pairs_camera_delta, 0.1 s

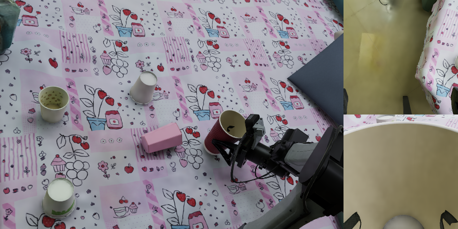R 144 58 995, -82 -43 38, 57 -50 65, 74. L -332 141 435, -53 9 84, 79 -32 53, 98. Camera 846, 33 -52 -79

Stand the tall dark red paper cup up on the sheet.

R: position x=+13 y=-20 z=-24 rotation rx=+1.7 ry=+0.6 rz=-0.2 grip=-1 | L: position x=+0 y=+0 z=+0
